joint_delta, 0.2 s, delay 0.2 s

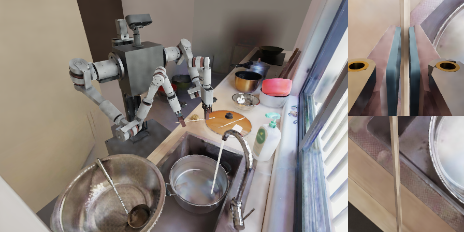R joints 151 -103 -104 -92 29 134 -15, 445 -33 154, 16 32 -93, 84 -54 -3, 78. L joints -142 -110 133 -88 -25 137 -121, 511 93 161, 6 9 -99, 87 -49 0, 5. Camera 979 -579 713, -61 55 -56, 67 74 0

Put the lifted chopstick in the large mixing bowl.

R539465500536492472491500 L500500500500500500500495
